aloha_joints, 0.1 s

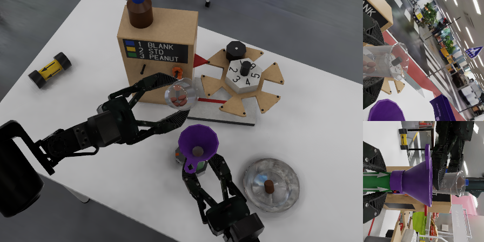R joints -2 -31 47 -104 -17 -10 2, 399 77 133, 64 77 -3, 77 -64 2, 32. L joints 18 43 -4 -135 5 16 -12, 467 141 241, 82 -54 -18, -56 -67 -50, 49. Camera 158 -4 826, 39 19 -90, 43 -90 0
[0.307, 0.748, -0.073, -2.351, 0.082, 0.280, -0.214, 0.53, -0.039, -0.535, 0.824, -1.814, -0.301, -0.172, 0.032, 0.34]

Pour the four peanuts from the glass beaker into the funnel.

[0.311, 0.749, -0.073, -2.353, 0.077, 0.276, -0.212, 0.40, -0.039, -0.535, 0.824, -1.814, -0.301, -0.172, 0.032, 0.21]
